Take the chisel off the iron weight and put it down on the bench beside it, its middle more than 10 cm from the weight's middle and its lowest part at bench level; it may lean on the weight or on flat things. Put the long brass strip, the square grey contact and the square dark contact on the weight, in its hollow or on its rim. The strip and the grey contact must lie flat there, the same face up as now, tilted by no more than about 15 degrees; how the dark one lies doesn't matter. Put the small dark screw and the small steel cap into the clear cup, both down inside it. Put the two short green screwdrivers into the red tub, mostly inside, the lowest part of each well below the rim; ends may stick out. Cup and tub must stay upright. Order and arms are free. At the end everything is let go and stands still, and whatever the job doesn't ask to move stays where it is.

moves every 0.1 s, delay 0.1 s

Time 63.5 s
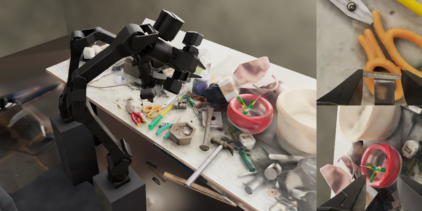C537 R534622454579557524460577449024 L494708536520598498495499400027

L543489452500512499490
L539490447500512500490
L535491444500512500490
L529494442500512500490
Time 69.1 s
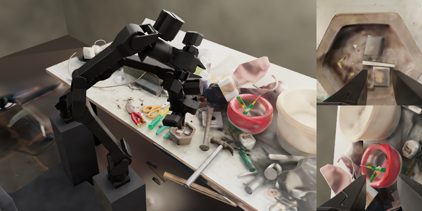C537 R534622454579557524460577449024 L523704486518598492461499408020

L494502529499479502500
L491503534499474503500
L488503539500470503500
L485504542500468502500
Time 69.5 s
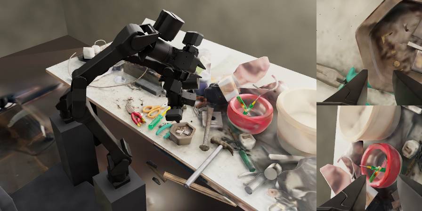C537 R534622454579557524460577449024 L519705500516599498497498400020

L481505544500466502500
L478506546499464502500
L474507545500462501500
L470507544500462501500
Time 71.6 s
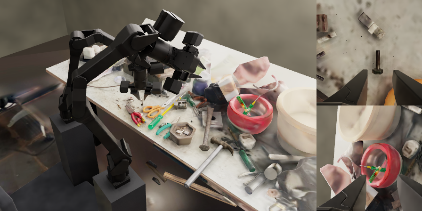C537 R534622454579557524460577449024 L480713546502598520600499494020

L500511503500499501500
L500512503
L501511502
L500511502
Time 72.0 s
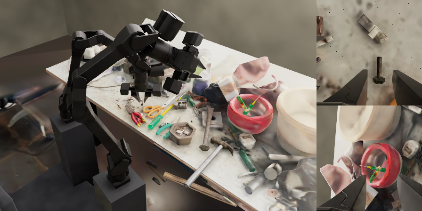C537 R534622454579557524460577449024 L480718547501598520600500495020

L500507501
L500505501
L501504501
L500503500500500500480
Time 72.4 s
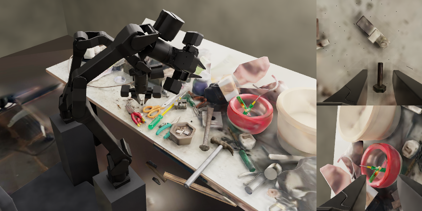C537 R534622454579557524460577449024 L480720547501598520600500495020

L500502500500500500480
L500501500500500500492
L500500500500500500493
L500501500500500500493
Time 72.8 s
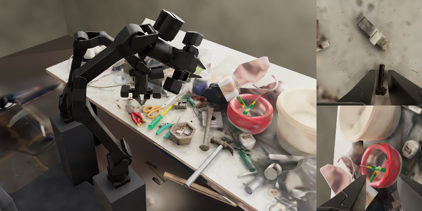C537 R534622454579557524460577449024 L479720547501598520600500495008

L500501500500500500493
L500495499
L500491498
L500488497
L500487497
L501487497
L500487497
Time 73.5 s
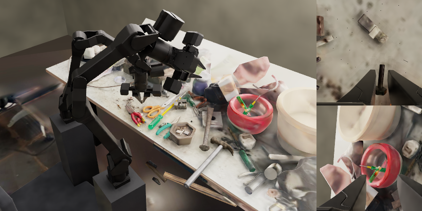C537 R534622454579557524460577449024 L480715546501598520600500495008

L500492498
L500496500
hold
hold
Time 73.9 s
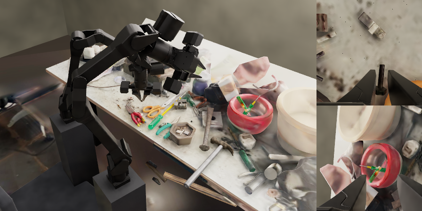C537 R534622454579557524460577449024 L479713546501598520600500495008

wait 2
L500499504
L498496515499498498493
L492493530499496496493
L488490544498494495493
L481488554499493494493
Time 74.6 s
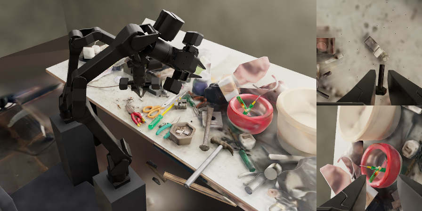C537 R534622454579557524460577449024 L477711556504598519600496500008

L474485561500493493493
L467484563501493492493
L462483560502493492493
L458483555504493492493
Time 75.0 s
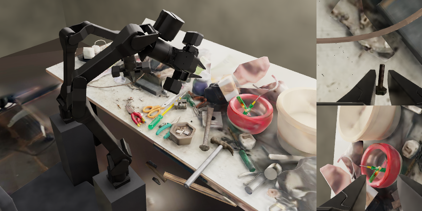C537 R534622454579557524460577449024 L466705578512597520599486509008

L457484548505493494493
L460486539505494495493
L468489528504496497493
L480493516502498498493
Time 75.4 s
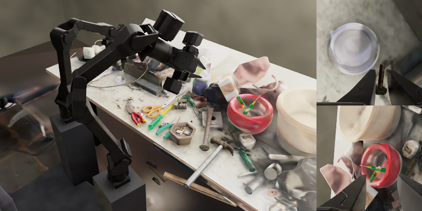C537 R534622454579557524460577449024 L450699596518595527596477517008

L493498505
hold
hold
hold
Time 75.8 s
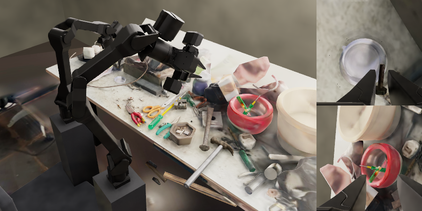C537 R534622454579557524460577449024 L446698598519594528595476518008

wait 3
L500505501
L500510501
L500514500
L500514500
L500514500
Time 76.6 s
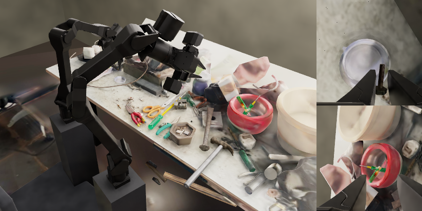C537 R534622454579557524460577449024 L446702598519594528595475518008

L500514500
L500515500
L500514500
L500513500
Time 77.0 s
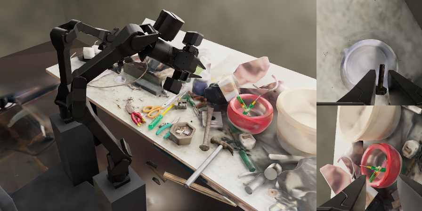C537 R534622454579557524460577449024 L446707599519594528595475518008

L500514501
L500514501
L500514500
L500513500
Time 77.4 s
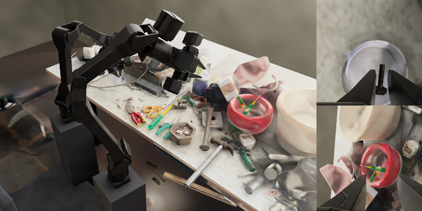C537 R534622454579557524460577449024 L446713599519594528595475518008

L500513500
L500511499
L500509499
L500505500500500500514
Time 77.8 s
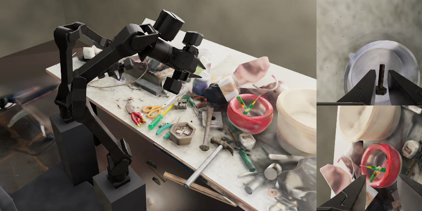C537 R534622454579557524460577449024 L446717599519594528595475518008

L500502500500500500512
L500501500500500500511
L500501500500500500495
hold
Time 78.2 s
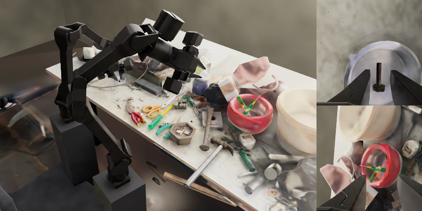C537 R534622454579557524460577449024 L446718599519594529595475518018

hold
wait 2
L499494498
L497489496
L498491498
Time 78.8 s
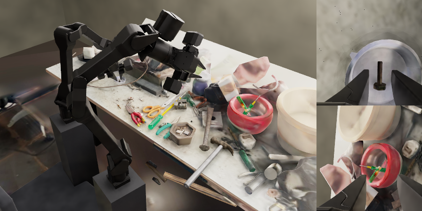C537 R534622454579557524460577449024 L446717598519594528595476518018

L499491498
L498488497
L498490498
L498491498
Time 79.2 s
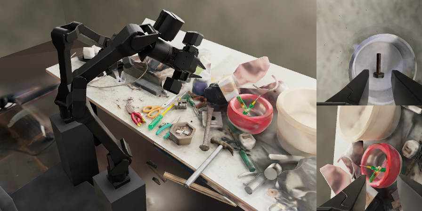C537 R534622454579557524460577449024 L445713597519594528595476518018

L498488497
L497484496
L497485496
L499491498
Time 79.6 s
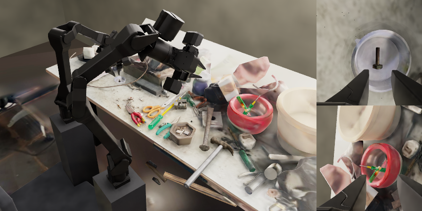C537 R534622454579557524460577449024 L444708595519594528595476518018

L499491499
L498488497
L497485496
L497485496
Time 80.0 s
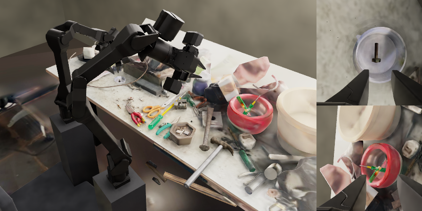C537 R534622454579557524460577449024 L443704594519594528595476518018

L498490498
L499490498
L498488497
L499491498
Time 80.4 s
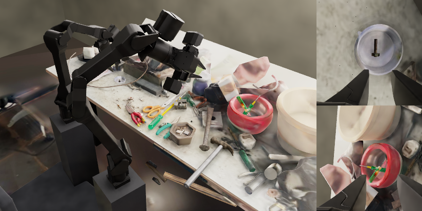C537 R534622454579557524460577449024 L443699593519594528595476518018

L500496499
L500499500
hold
L504499500500501501500
L517497499500504502500
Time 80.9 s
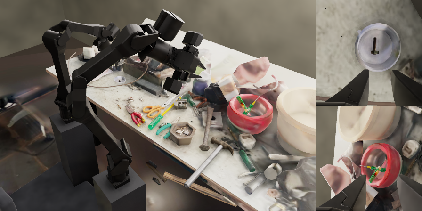C537 R534622454579557524460577449024 L443698592519594528595475518018

L534496497500507504500
L551495493500510505500
L564495485501512506500
L572497476502514507500
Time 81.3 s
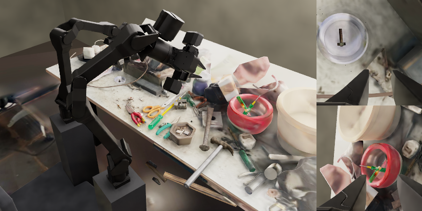C537 R534622454579557524460577449024 L458697590517595526598481506018

L577499466503515508500
L578501455504516508500
L572503447505516507500
L562505444505514505500
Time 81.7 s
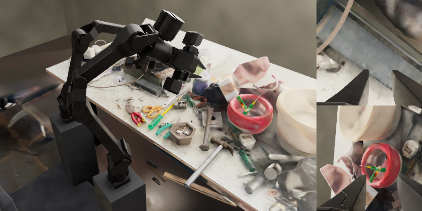C537 R534622454579557524460577449024 L493698573512595528598494481018

L549505447505512504500
L536505457504509503500
L520503474503506502500
L508501490
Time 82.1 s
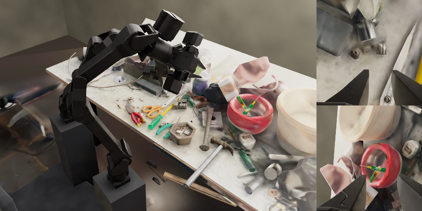C537 R534622454579557524460577449024 L508700555511594531594500467018

hold
hold
hold
hold
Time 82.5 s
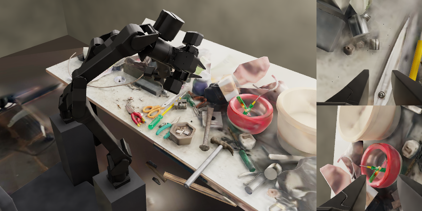C537 R534622454579557524460577449024 L508700555511594532594500467018

hold
L501505502
L501511503
L501515504
L501515505
L501513505
